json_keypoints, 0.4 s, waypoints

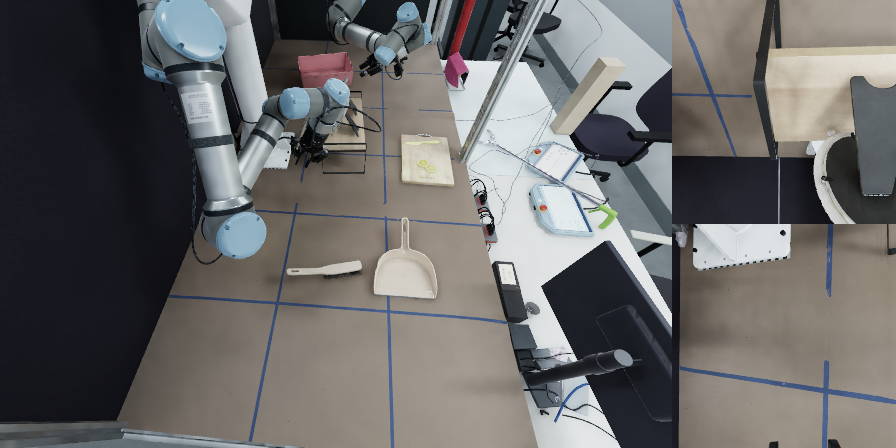R 258 -368 276, -43 -2 -90, 90 3 -43, 36. L 462 228 301, -85 -3 -52, 4 -100 0, 63. Camera 438 -1128 1014, -4 56 -83, 100 7 -1
{"right": {"points": [309.0, -365.7, 384.3, 232.4, -368.5, 287.8, 283.2, -366.7, 263.8]}, "left": {"points": [563.8, 232.5, 364.0, 463.4, 186.8, 301.0, 460.1, 270.0, 301.0]}}

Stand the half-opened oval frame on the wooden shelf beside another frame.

{"right": {"points": [309.0, -365.8, 384.5, 232.4, -368.6, 288.0, 283.4, -366.9, 264.0]}, "left": {"points": [573.8, 315.6, 391.1, 473.5, 269.7, 328.0, 470.2, 353.5, 328.0]}}
